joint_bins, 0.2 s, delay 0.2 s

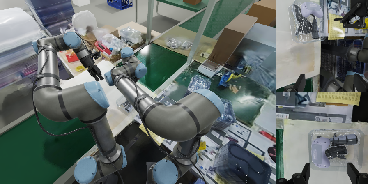R joints -55 -102 -91 -77 86 160, 553 1 241, 2 -7 -100, -81 58 -5, 71. L joints -65 -111 -65 -131 76 70, 509 212 340, -41 -50 -76, -49 -59 65, 87. Camera -79 -62 972, 62 2 -78, 4 -100 1

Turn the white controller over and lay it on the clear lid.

done
